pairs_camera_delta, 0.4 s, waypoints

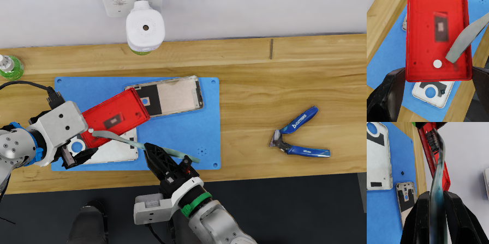R -57 49 734, -65 -66 38, 12 -59 -80, 14. L -171 18 743, 50 -16 85, 50 86 -13, 65. Camera 864, 6 -17 -98

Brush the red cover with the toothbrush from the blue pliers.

R: position x=-6 y=-28 z=+1 rotation rx=-1.0 ry=+4.0 rz=-0.4 grip=-14 | L: position x=+0 y=+0 z=+0 grip=-41
